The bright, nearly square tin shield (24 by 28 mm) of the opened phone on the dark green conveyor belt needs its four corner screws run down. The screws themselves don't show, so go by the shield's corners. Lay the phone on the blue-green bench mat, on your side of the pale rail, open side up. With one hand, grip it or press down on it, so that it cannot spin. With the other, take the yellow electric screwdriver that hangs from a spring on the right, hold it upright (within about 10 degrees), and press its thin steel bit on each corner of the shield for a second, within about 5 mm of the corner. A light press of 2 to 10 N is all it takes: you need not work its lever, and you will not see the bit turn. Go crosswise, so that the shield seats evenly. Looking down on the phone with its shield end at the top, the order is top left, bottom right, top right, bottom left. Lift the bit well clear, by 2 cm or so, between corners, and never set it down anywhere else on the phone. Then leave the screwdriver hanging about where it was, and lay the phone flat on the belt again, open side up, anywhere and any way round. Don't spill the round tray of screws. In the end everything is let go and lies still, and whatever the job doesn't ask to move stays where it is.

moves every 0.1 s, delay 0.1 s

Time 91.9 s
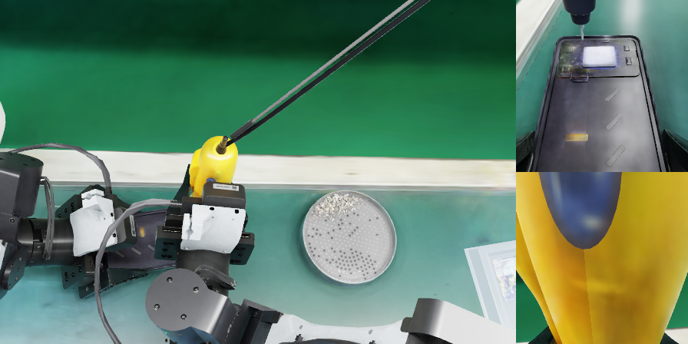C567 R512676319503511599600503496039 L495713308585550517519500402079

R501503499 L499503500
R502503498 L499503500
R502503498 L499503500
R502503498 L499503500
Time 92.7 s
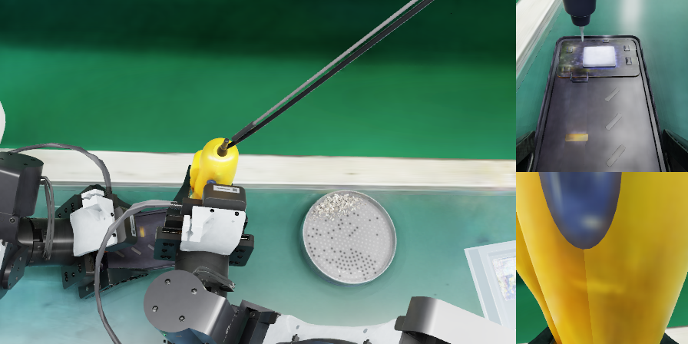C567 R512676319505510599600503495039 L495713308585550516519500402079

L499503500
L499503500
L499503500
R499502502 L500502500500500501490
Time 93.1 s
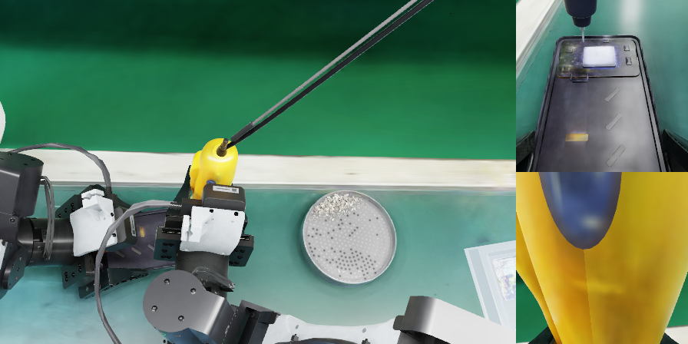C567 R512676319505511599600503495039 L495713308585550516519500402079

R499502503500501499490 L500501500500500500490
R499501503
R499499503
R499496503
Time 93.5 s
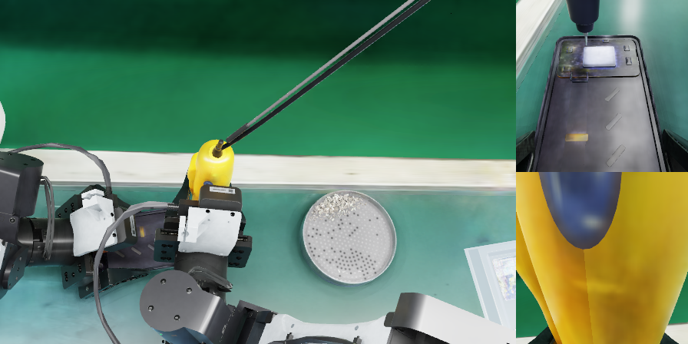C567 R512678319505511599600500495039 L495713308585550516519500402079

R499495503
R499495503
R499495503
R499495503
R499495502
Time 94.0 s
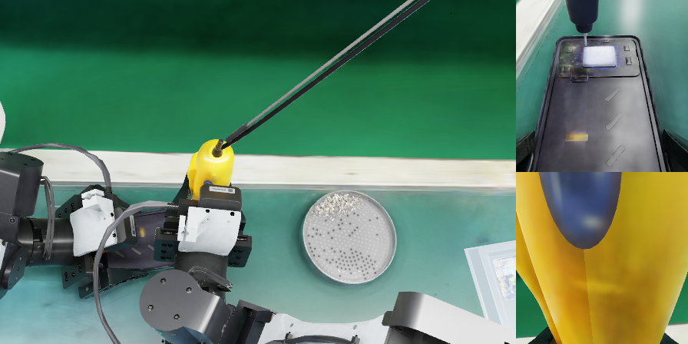C567 R512678320506511599600500494039 L495713308585550516519500402079

R499496501
R499498501
hold
hold
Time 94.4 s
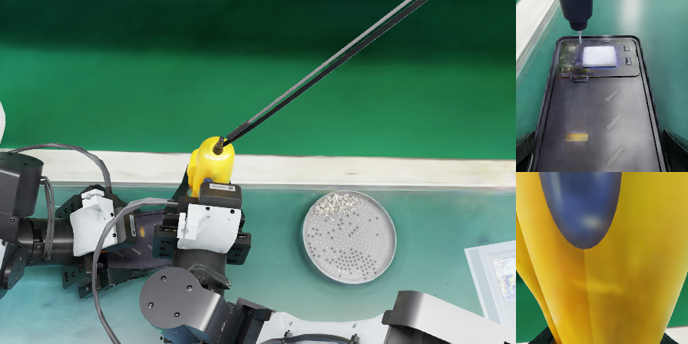C567 R512677320506511599600501494039 L495713308585550516519500402079

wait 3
R501501499
R502502499
R502503499499500498490
R502505499
R502508499498500496490
R502510499498500495490
R501511499498500495490
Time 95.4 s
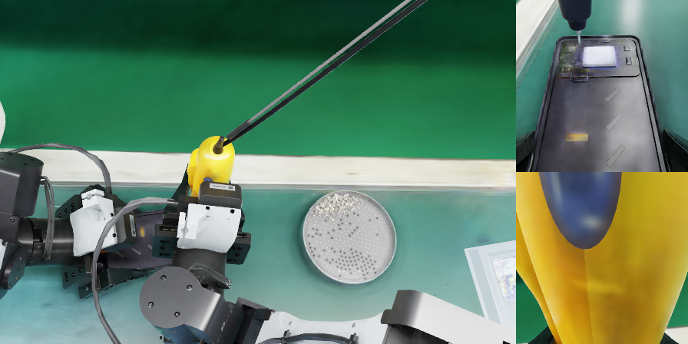C567 R512677320506511599600501494039 L495713308585550516519500402079

R501512499497500495490
R504513497497499495490
R507513495497499494490
R508515494497499493490
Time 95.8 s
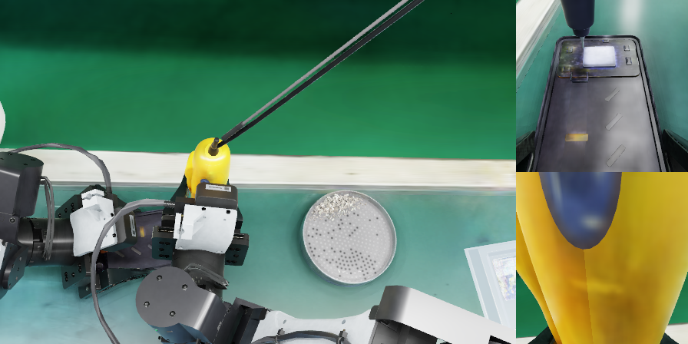C567 R512679320506512599600498494039 L495713308585550516519500402079

R509517493496499493490
R508515494497499493490
R506514495497499494490
R507515494496499493490
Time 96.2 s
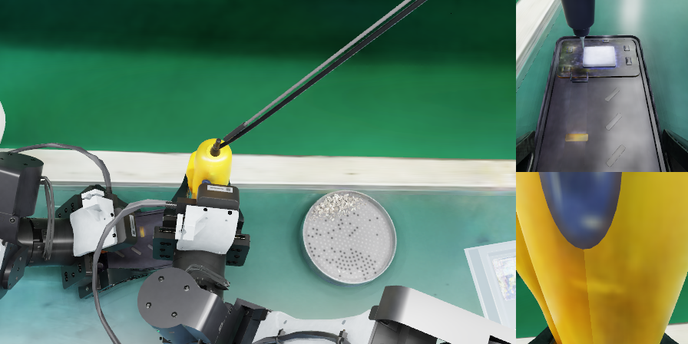C567 R512679320506511599600499494039 L495713308585550516519500402079

R507517494496499492490
R507516495496499492490
R506514495497499493490
R507515495496499492490
R507517494496499492490
R507516495496499492490
R506513495497499493490
R507515495496499492490
R507517494496499492490
R505511496497499494490
R503505498498499497490
R502498499499499498490
R501491499499500499490
R501480499
R500469500
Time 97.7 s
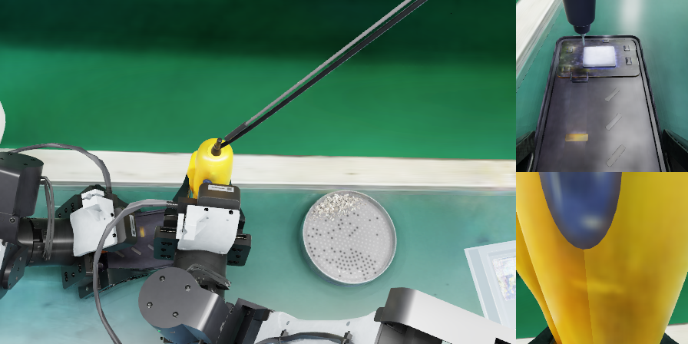C567 R512678320506511599600499494039 L495713308585550516519500402079

R496474491500496500490
R492484483500492500490
R488502477499489499490
R488512478499489498490
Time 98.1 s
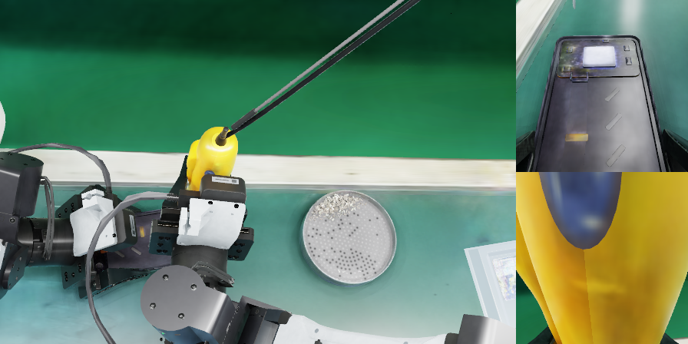C567 R510668318502509600600505498039 L495713308585550516519500402079

R492517481499491498490
R497518487499494499490
R499516492500496501490
R501516495500498502490
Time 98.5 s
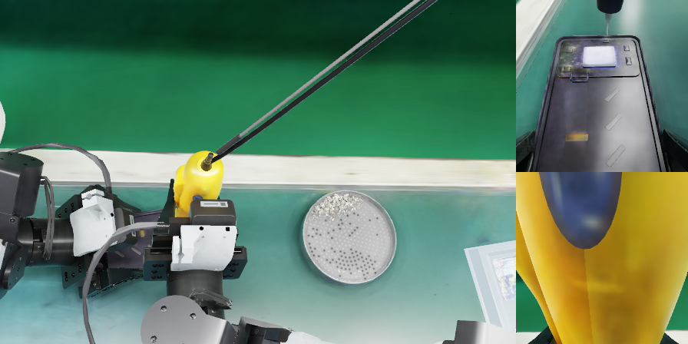C567 R507671313494510599600504505039 L495713308585550516519500402079

R501512496
R500511496500498500490
R500510496499498499490
R500514496499498497490
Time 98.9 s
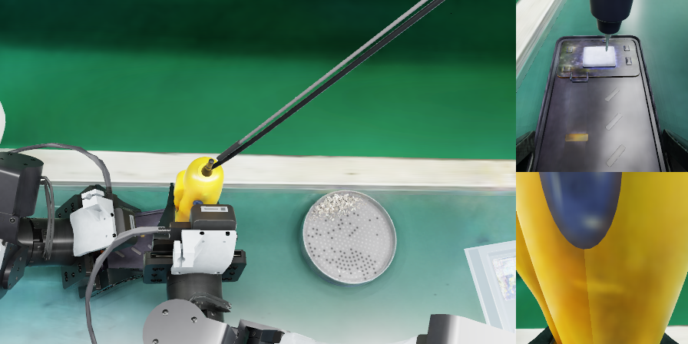C567 R507673313494509599600505505039 L495713308585550516519500402079

R501514496498498496490
R501512496498498496490
R502509496499498497490
R502508496499498497490
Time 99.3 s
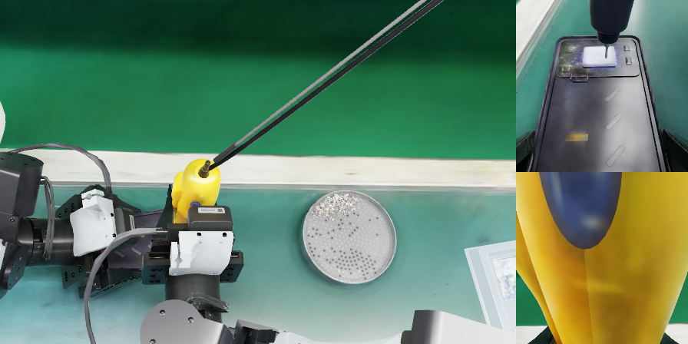C567 R507675313494509599600504505039 L495713308585550516519500402079

R502508496499498497490
R502508496499498497490
R501507496499498497490
R499504497
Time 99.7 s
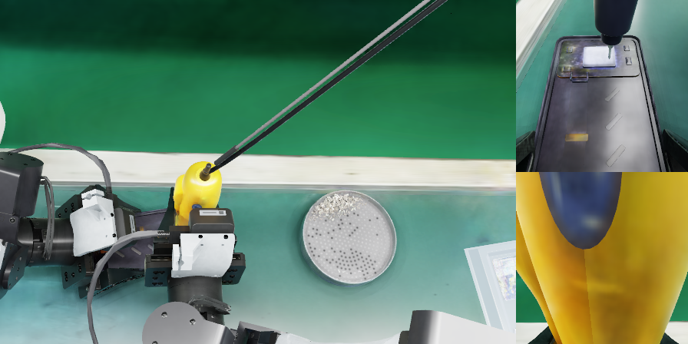C567 R508676313494510599600503506039 L495713308585550516519500402079

R499502498
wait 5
R499503500499500498490
R499506500
R499508501499500496490
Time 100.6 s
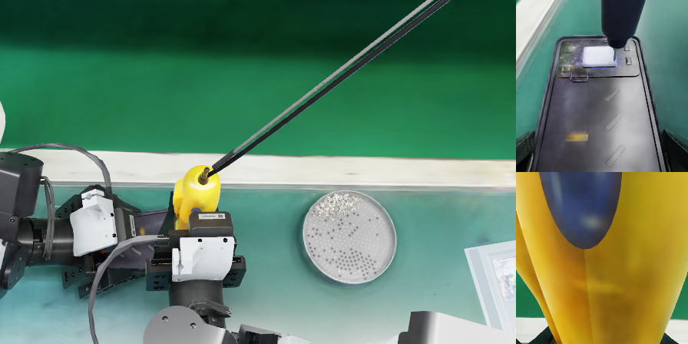C567 R508677312493510599600501507039 L495713308585550516519500402079

R499510501498500496490
R499508501499500496490
R499507501499500497490
R503510499499500496490
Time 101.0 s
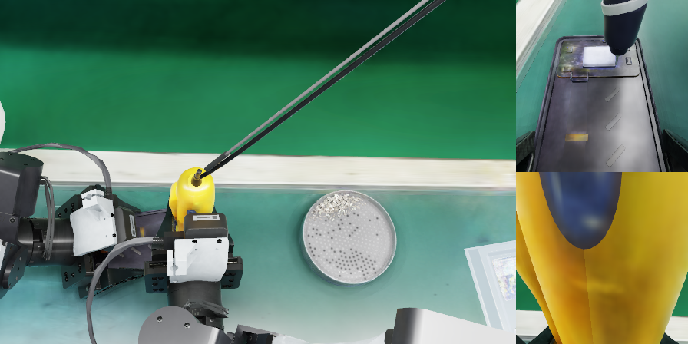C567 R507679312493512599600498507039 L495713308585550516519500402079

R506513497498499495490
R508515497498500494490
R509518496497500492490
R507516497497500492490
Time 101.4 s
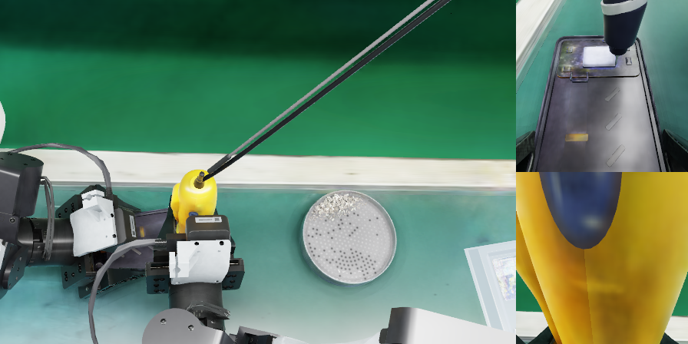C567 R508679312493511599600499507039 L495713308585550516519501402079

R505514498497500493490
R505516498497499492490
R506518497496499491490
R505516498497499492490
R505514498497500492490
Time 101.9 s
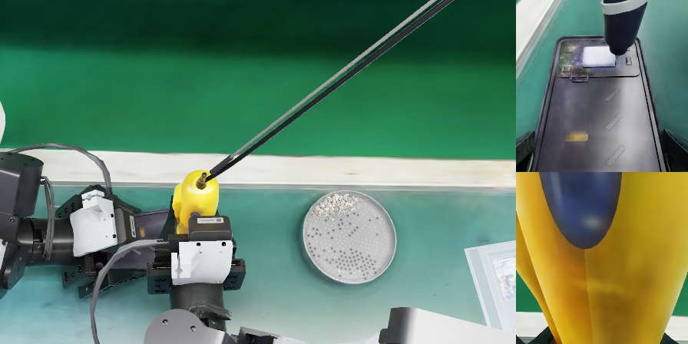C567 R508679312493510599600500507039 L495713308585550516519501402079

R505515498497500491490
R506517497496500490490
R505516498497500491490
R504514498497500492490
R505516498497499491490
R506518497496499490490
R503511499497500493490
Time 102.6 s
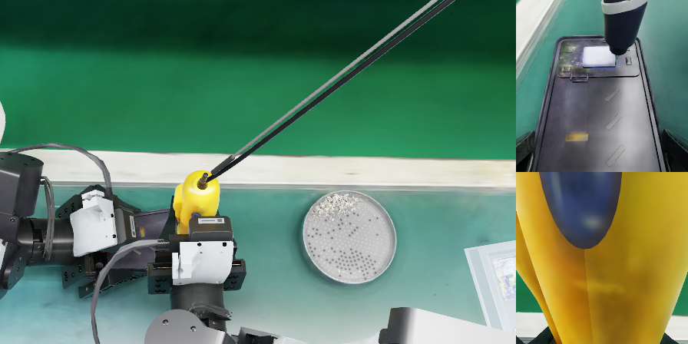C567 R508679312493510599600500507039 L495713308585550516519501402079

R500505501498500495490
R499498501498500496490
R498491502499500498490
R498480502
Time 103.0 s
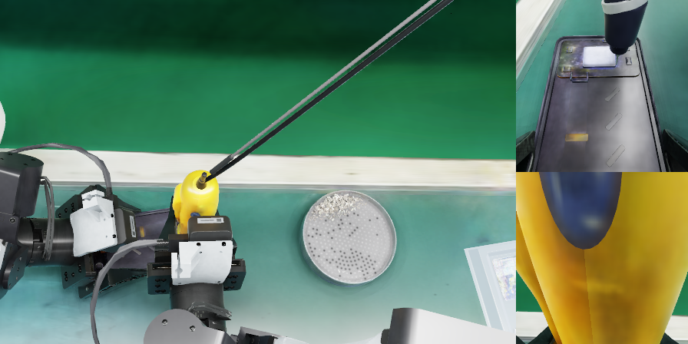C567 R508679312493511599600499507039 L495713308585550516519501402079

R498468502
R503468504500502502490
R510475504501504504490
R517493505501505503490
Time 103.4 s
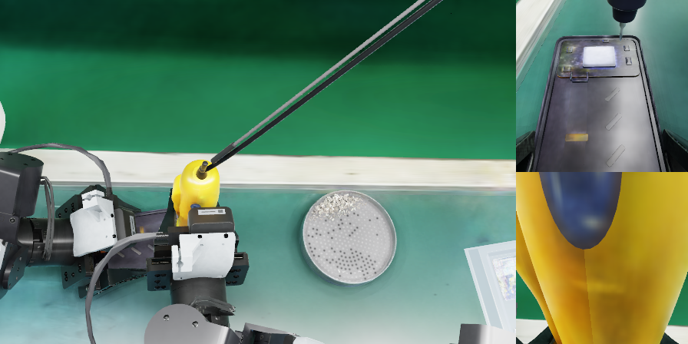C567 R508672311491511599600500509039 L495713308585550516519501402079

R518503506501506503490
R516505505501505503490
R511505504501504505490
R506503503502503506490
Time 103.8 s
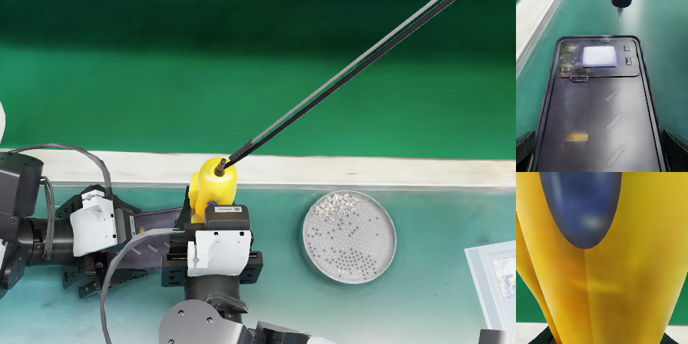C567 R512673312495511599600500505039 L495713308585550516519501402079

R503504503502502507490
R503502503502502507490
R502501503502502505490
R502500503501502504490
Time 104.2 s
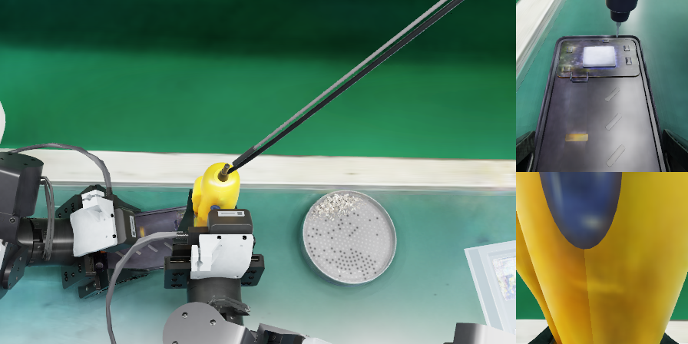C567 R513676312495511599600501505039 L495713308585550516519501402079

R501503503500502501490
R502503503
R502502503
R502500503501502502490
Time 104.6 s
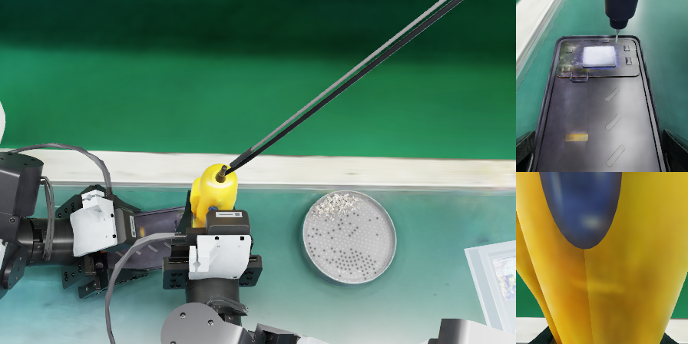C567 R512677312495511599600500505039 L495713308585550516519501402079

R503498503501502503490
R503497503501502503490
R503497502501502502490
R502497501
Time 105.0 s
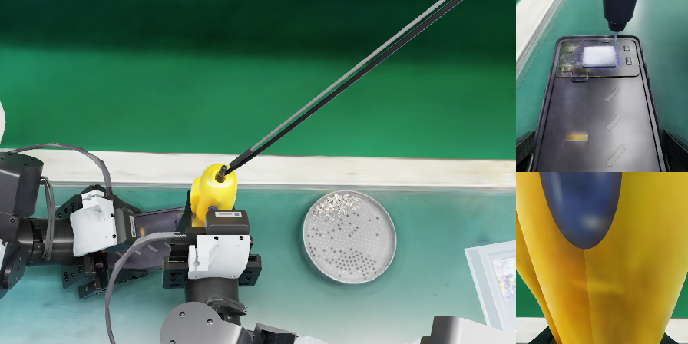C567 R513678313495511599600500505039 L495713308585550516519501402079

R501498501
hold
hold
hold
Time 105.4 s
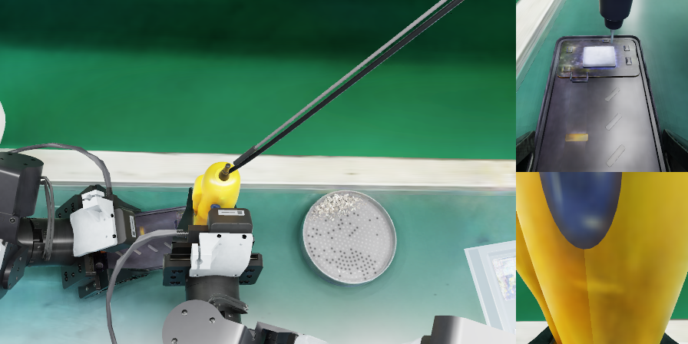C567 R513677313496510599600502504039 L495713308585550516519501402079

hold
hold
hold
hold
hold
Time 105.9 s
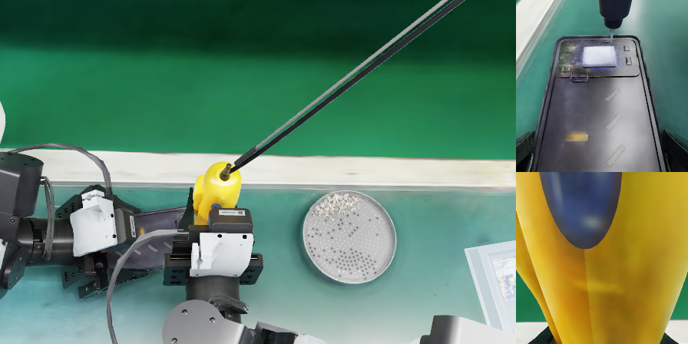C567 R513677313496510599600502503039 L495713308585550516519501402079

hold
R500501500
R501501499
R501503499499500499490
R501505499499500498490
R500507500498500497490
R500509500498500496490
R500510500498500495490
R500511500498500495490
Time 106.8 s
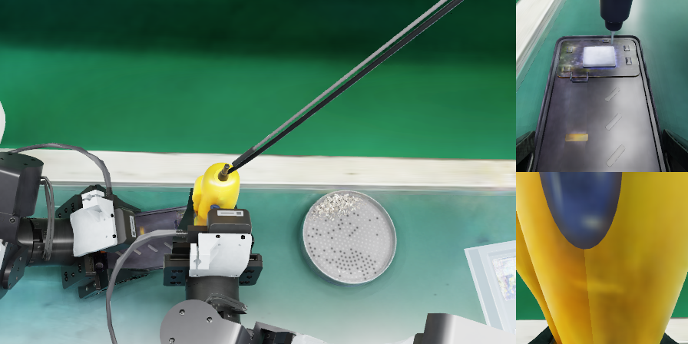C567 R513678313497511599600500503039 L495713308585550516519501402079

R503512497498499495490
R506512495498499495490
R507515495497498494490
R507517494497498492490
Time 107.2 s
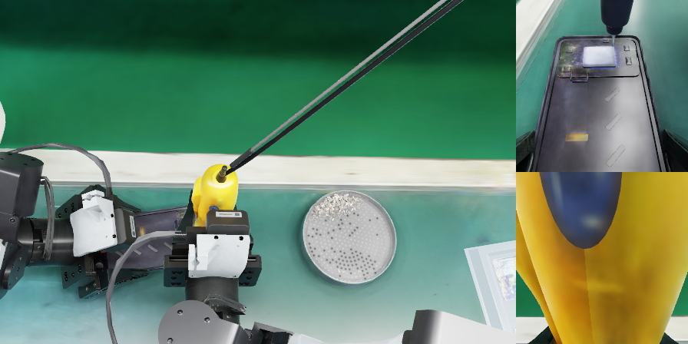C567 R513679313498511599600499502039 L495713308585550516519501402079

R505515495497498492490
R503513496497498492490
R504515496496498491490
R504517495496498490490
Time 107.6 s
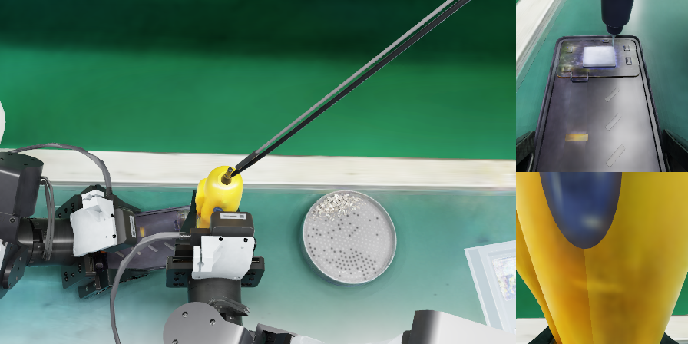C567 R514679313498510599600501502039 L495713308585550516519501402079

R503515496496498491490
R503513496496498492490
R503515496496498491490
R504517495496498490490
R503515496496498491490
R502513497497498492490
R503515496496498491490
R504517495496498490490
R501511497497498493490
R499504499498499495490
R497497500498499497490
R496491501499499498490
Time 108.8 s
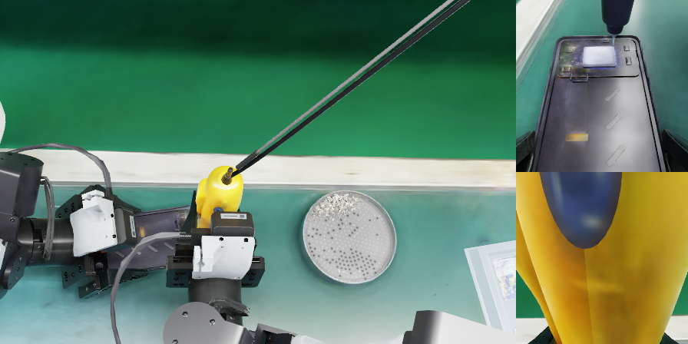C567 R514679313498511599600500502039 L495713308585550516519501402079

R497479500
R496469500
R490471506500500501490
R483479512500502501490
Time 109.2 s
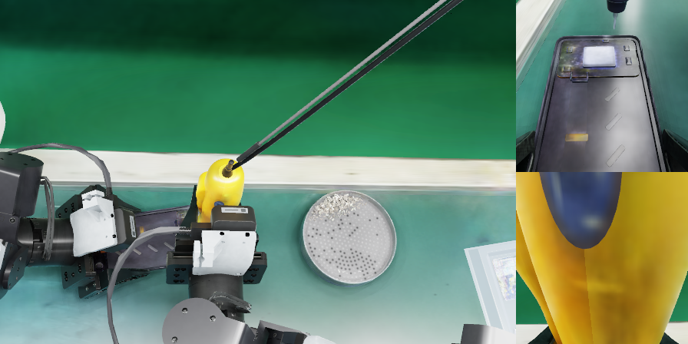C567 R514673313498510599600501502039 L495713308585550516519501402079

R480497515
R481506514499502499490
R484507511
R488504507501500504490
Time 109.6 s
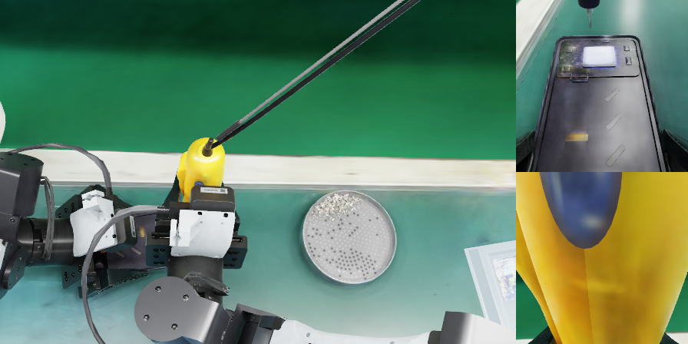C567 R509673317501511599600499499039 L495713308585550516519501402079

R491501504502499507490
R494500502502499508490
R495499501502499507490
R496502500501499504490
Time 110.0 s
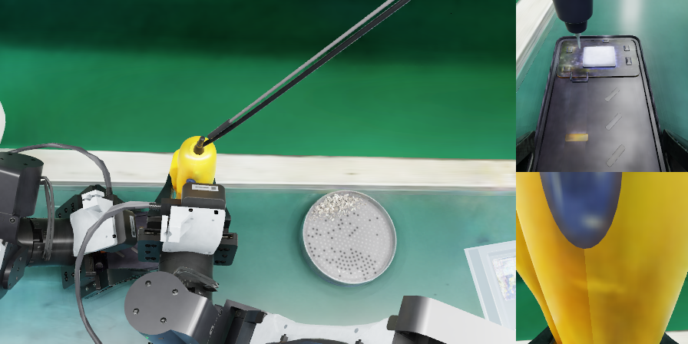C567 R507675319502510599600501498039 L495713308585550516519501402079

R497505500500499502490
R497508500499499499490
R498508500
R498506499
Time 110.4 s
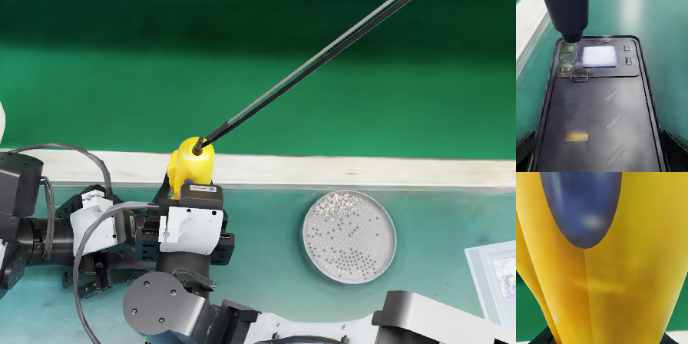C567 R507676319502510599600501498039 L495713308585550516519501402079

R499503499
hold
hold
hold
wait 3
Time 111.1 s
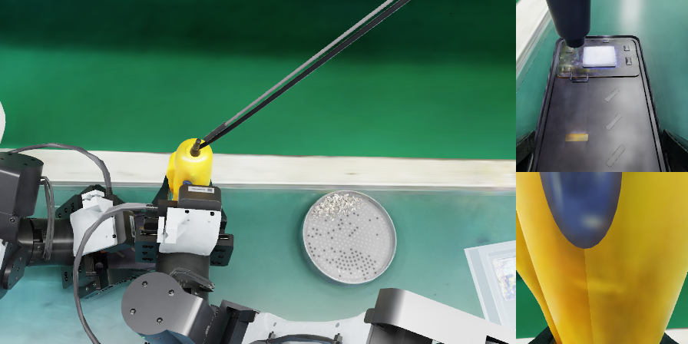C567 R507677319502510599600501498039 L495713308585550516519501402079

hold
hold
hold
hold
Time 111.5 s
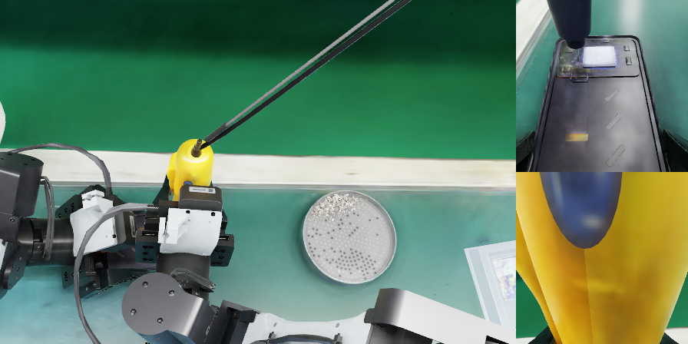C567 R507677319502511599600501498039 L495713308585550516519501402079

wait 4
R499502500500500499490
R499505500499500498490
R499508500499500497490
R499510500498500496490
R499511500498500495490
R499511500498500495490
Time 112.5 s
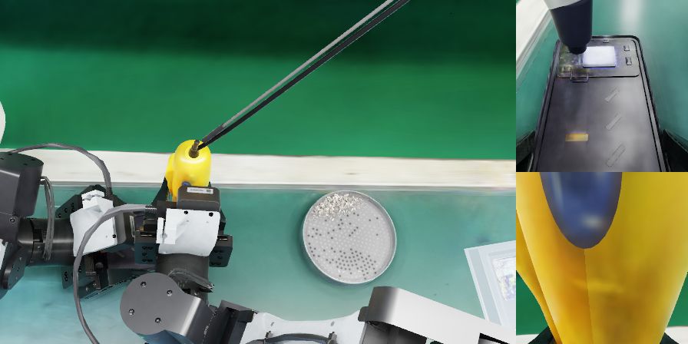C567 R506678319502511599600500498039 L495713308585550516519501402079

R502513498498499494490
R505515496497499493490
R506516495497499493490
R506518495497499491490
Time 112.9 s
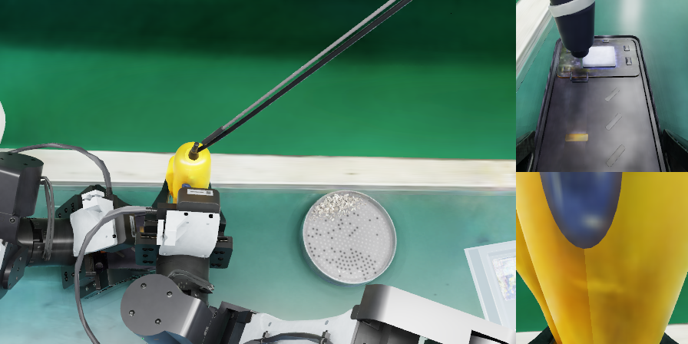C567 R507679319502511599600500498039 L495713308585550516519501402079

R504516496497499491490
R503514497497499491490
R503516497496499490490
R504518497496499489490
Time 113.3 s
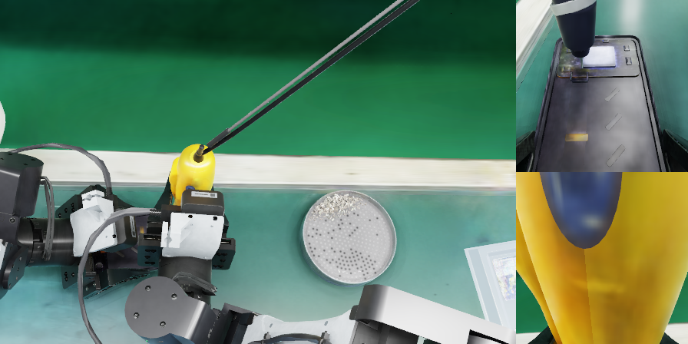C567 R507679318502511599600502498039 L495713308585550516519501402079

R503516497496499490490
R502514498496499490490
R503516497496499489490
R504518497496499489490
R503516497496499490490
R502514498496499490490
R503516497496499489490
R503518497496499489490
R501512498497499491490
R498505500498500494490
R497498501498500495490
R496491502499500496490
R496480502499500496490
R497469502
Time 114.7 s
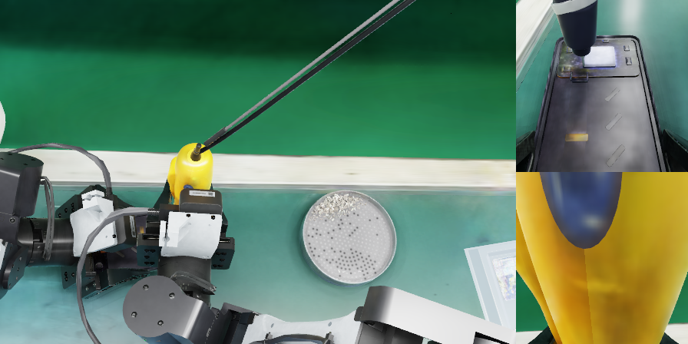C567 R507679318501511599600500499039 L495713308585550516519501402079

R505459502 L500493500
R514456501 L500485500
R520467501499501496490 L500481500
R520479503499502495490 L500479502
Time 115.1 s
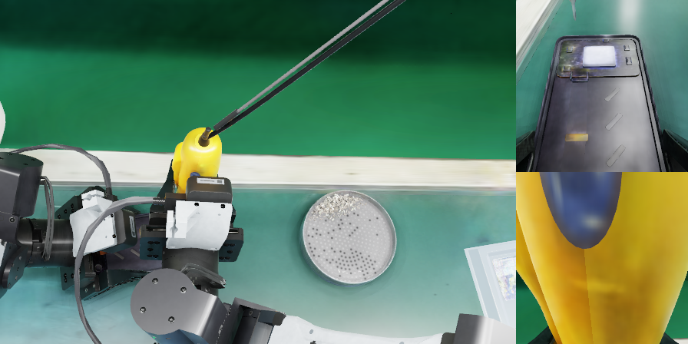C567 R508667318499511599600503501039 L494713307584552515519497402080

R516489504498502494490 L502479507504500499490
R512494504498501495490 L503479512507500498490
R511494503499501496490 L503478516509499498490
R510493502 L504477517510499497490
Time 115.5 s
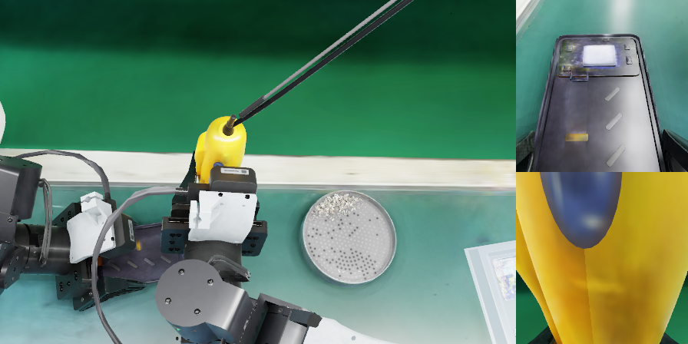C567 R513663319500512599600500500039 L494712303584554511519490402079

R510493502 L504476518511499497490
R512494502 L505474520512500497490
R511495502 L505474521513500496490
R509496502 L505475523514500496490
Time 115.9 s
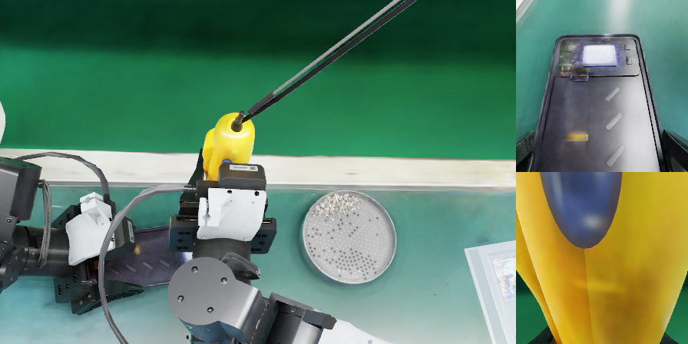C567 R515661319500512599600500500039 L493711302583555509519487403079

R506497502 L506476524515500496490
R505499502 L506476525515500496490
R504499502 L506476524515500496490
R504498502 L506476524515500496490
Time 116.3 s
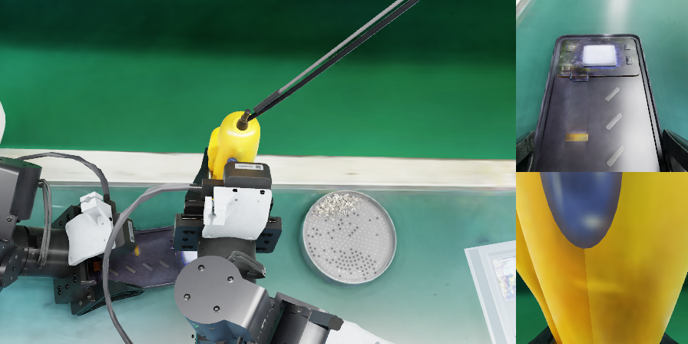C567 R516661319500512599600500500039 L493711302583555509519487403079

R504498501 L505478522514500496490
R503498501 L504484518511500496490
R502498501 L503490512508500497490
L502494507505500498490
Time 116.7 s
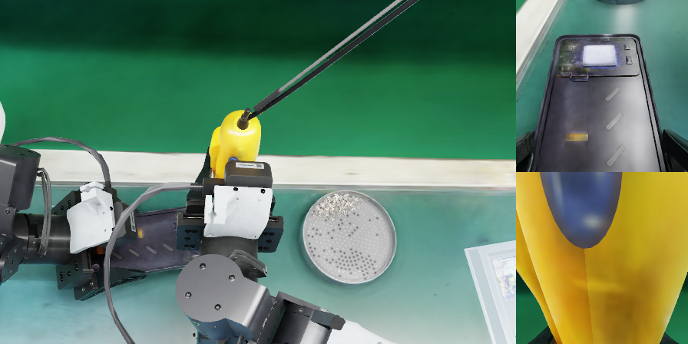C567 R517661319501512599600498499039 L494706306584553514519495402079

L501496504503500499490
L500498502
hold
hold
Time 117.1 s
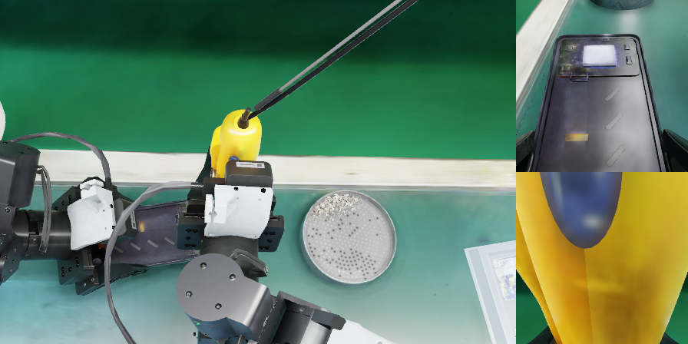C567 R517661319501512599600497499039 L494706308584551516519499402079

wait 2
R507498500 L503496505500498499490
R515497500 L505492511500496499490
R529496500499500500490 L509487522500492499490
R539498499497500499490 L512485531500489500490
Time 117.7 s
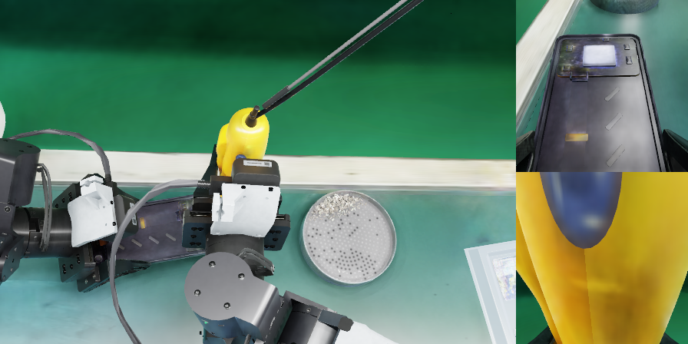C567 R520660319502511599600499499039 L495704309585550517520499402079

R538501499495499497490 L512486533500487501490
R536505498491498495490 L511491536499485502490
R534509498487497493490 L511497538498484502490
R536510498483497491490 L512501542498483502490
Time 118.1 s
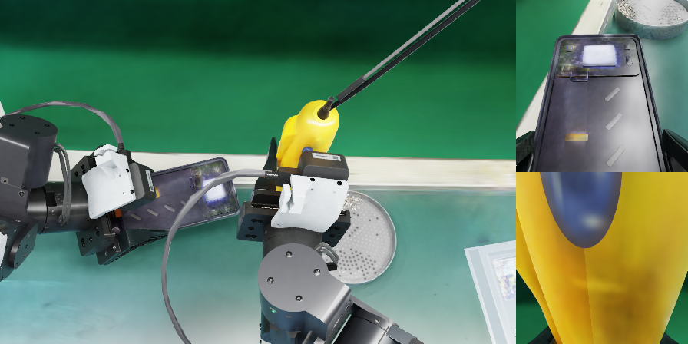C567 R535656320506513599600500494039 L499699318583549525529500404079

R522507499486496494490 L508505532498486502490
R520502499486496495490 L508505533499486502490
R522500498485496496490 L510504536499485501490
R531499499483497495490 L514504543500484501490
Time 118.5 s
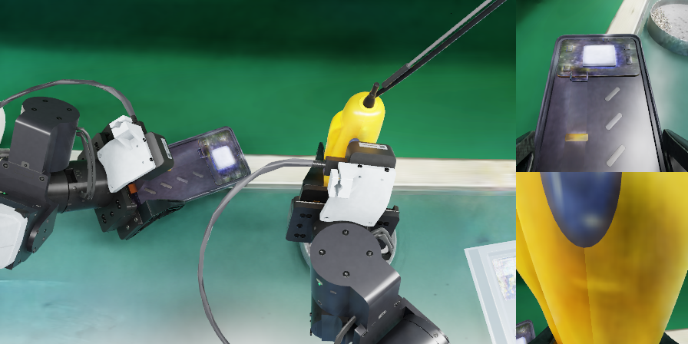C567 R547658320510526596599492492039 L503699327580551533539498408079

R522497498488497497490 L509504534501487501490
R519499498488495498490 L508503535501486501490
R519499499487493498490 L509503537501485501490
R529497500486495497490 L513504544501483501490
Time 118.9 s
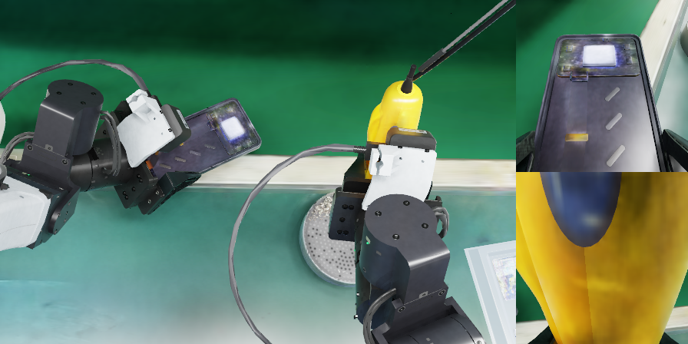C567 R559660320515540590598486490039 L507699337576551540548498412079

R518495501491495498490 L509504534501486501490
R513499502491493498490 L507504534501485502490
R515503503490492498490 L508505537501484502490
R527505503488495497490 L512506543501483502490
